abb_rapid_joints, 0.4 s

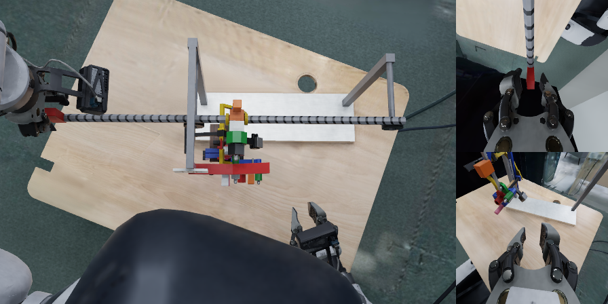R joints -29 -24 -38 -119 -30 34 -35, 276 -121 171, 72 62 -32, 65 -76 0, 29. L joints -109 -26 104 -133 -6 -33 -67, 249 349 370, -1 1 -100, -93 -37 0, 33. Camera 193 9 1092, 15 6 -99, 37 -93 0
T_ROB_R: MoveAbsJ [-29.1,-24.1,-38.3,-119.4,-29.8,34.2,-35.5], vmax, fine, tool0;
T_ROB_R: g_MoveTo 29.3;
T_ROB_L: MoveAbsJ [-109.1,-26.1,103.5,-132.6,-6.0,-33.3,-66.6], vmax, fine, tool0;
T_ROB_L: g_MoveTo 33.5;

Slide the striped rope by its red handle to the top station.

T_ROB_R: g_MoveTo 30.0;
T_ROB_L: MoveAbsJ [-109.4,-27.1,102.1,-132.2,-8.5,-34.0,-67.6], vmax, fine, tool0;
T_ROB_L: g_MoveTo 34.6;
